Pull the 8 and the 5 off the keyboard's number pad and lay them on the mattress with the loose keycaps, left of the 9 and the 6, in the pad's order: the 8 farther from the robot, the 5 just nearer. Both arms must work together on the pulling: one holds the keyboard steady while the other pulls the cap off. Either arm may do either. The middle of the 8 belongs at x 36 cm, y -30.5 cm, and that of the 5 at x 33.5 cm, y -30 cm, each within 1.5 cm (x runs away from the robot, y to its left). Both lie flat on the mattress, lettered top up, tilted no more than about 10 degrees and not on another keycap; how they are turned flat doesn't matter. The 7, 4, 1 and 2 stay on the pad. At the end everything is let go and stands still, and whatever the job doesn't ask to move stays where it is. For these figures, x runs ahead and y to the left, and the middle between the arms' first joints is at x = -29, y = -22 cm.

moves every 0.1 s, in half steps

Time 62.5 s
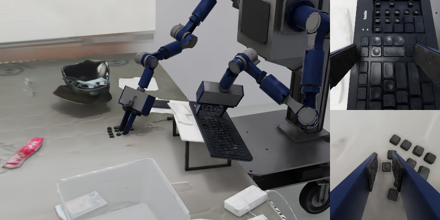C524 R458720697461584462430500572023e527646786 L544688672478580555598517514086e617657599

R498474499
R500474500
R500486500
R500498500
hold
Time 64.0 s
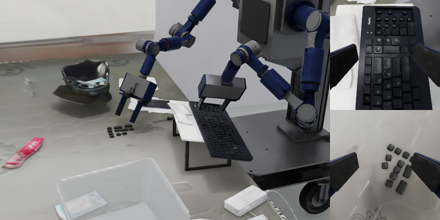C524 R459707699460583462430500572085e526647791 L546680668480581555598515514086e615654596

R507482509 L505478485
R507482509 L505478485
R505490504 L503488492
hold
hold
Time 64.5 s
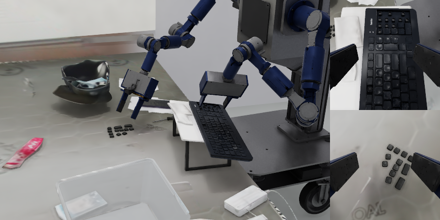C524 R460704700460583461430500572085e525648793 L547677666479581555598515515086e615652594

hold
hold
hold
hold
hold
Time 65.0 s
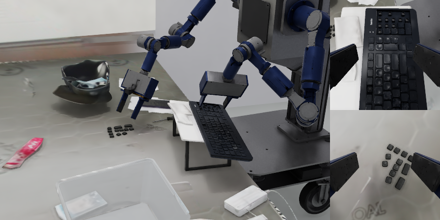C524 R460704700460583461430500572085e525648793 L547677666479581555598515515086e615652594

hold
hold
hold
hold
hold
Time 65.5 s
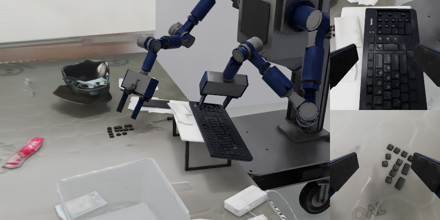C524 R460704700460583461430500572085e525648793 L547677666479581555598515515086e615652594

done
